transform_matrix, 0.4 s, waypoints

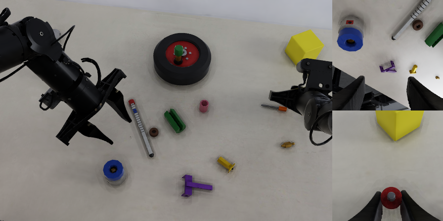R 476 -321 38, 69 -1 -72, -4 -100 -1, 21. L 276 76 147, -15 -51 -84, 86 -48 14, 48. Camera 10 -61 722, 48 7 -87, 14 -99 0
right matrix: 0.720 -0.036 0.693 0.476 -0.036 -0.999 -0.014 -0.321 0.693 -0.015 -0.721 0.038; gripper: 0.021
left matrix: 0.481 0.865 -0.145 0.276 0.710 -0.481 -0.515 0.076 -0.515 0.144 -0.845 0.147; gripper: 0.048

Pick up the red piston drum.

right matrix: 0.760 -0.367 0.537 0.398 -0.452 -0.892 0.029 -0.322 0.468 -0.265 -0.843 0.068; gripper: 0.000
left matrix: 0.479 0.865 -0.147 0.277 0.710 -0.481 -0.514 0.076 -0.515 0.142 -0.845 0.147
